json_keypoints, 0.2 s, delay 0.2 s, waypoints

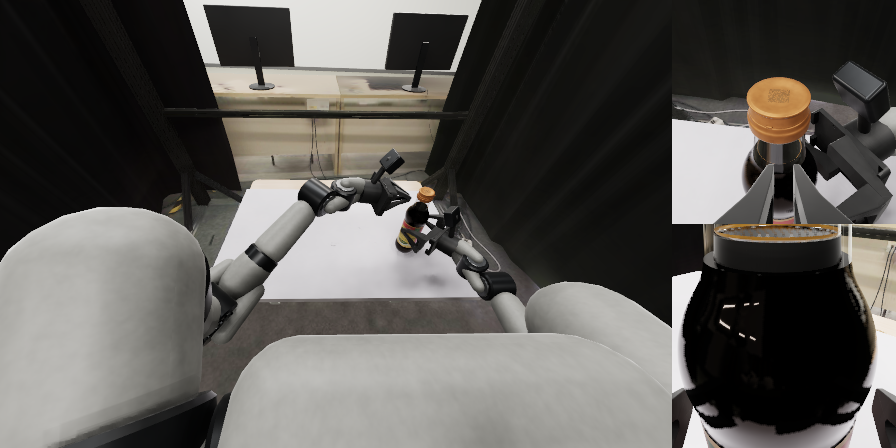R 512 -203 110, 75 66 -6, 66 -75 0, 89. L 498 -145 224, 16 -95 -26, -99 -17 1, 10. Base. Camera 68 55 572, 69 -3 -72, -2 -100 3
{"right": {"points": [422.8, -282.0, 118.0, 476.2, -161.7, 110.2, 548.6, -243.3, 110.3]}, "left": {"points": [479.2, -31.0, 255.8, 483.5, -147.7, 224.2, 512.7, -142.7, 223.9]}, "base": [0.0, 0.0, 0.000]}

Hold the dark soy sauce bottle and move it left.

{"right": {"points": [425.6, -280.1, 119.9, 497.3, -180.7, 110.6, 532.6, -220.4, 110.8]}, "left": {"points": [480.0, -32.2, 256.0, 484.6, -148.8, 224.6, 513.4, -144.0, 224.4]}, "base": [-0.5, -0.3, 0.000]}
